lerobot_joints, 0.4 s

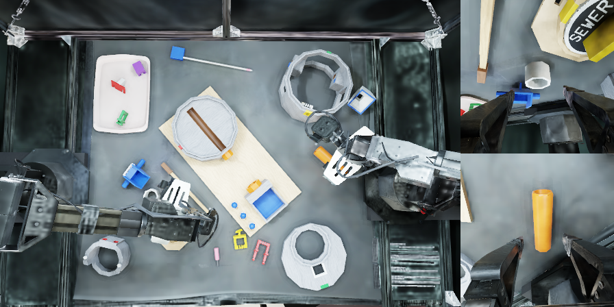R joints -21 -19 56 2 52 21, 65 -287 60, -1 0 -100, 74 -68 -1, 50. L joints -11 20 16 5 83 7, -33 183 56, 18 47 -86, -94 35 -1, 62. Camera 7 6 846, 10 -2 -99, 0 -100 2
{"right_j1.pos": -21.3, "right_j2.pos": -19.4, "right_j3.pos": 56.5, "right_j4.pos": 2.0, "right_j5.pos": 52.3, "right_j6.pos": 20.6, "right_grip.pos": 81, "left_j1.pos": -11.0, "left_j2.pos": 19.9, "left_j3.pos": 15.7, "left_j4.pos": 5.1, "left_j5.pos": 82.8, "left_j6.pos": 6.7, "left_grip.pos": 100}

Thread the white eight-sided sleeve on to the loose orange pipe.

{"right_j1.pos": -21.4, "right_j2.pos": -18.6, "right_j3.pos": 57.3, "right_j4.pos": 1.7, "right_j5.pos": 50.8, "right_j6.pos": 20.6, "right_grip.pos": 80, "left_j1.pos": -10.9, "left_j2.pos": 20.0, "left_j3.pos": 16.5, "left_j4.pos": 5.1, "left_j5.pos": 81.8, "left_j6.pos": 6.7, "left_grip.pos": 100}
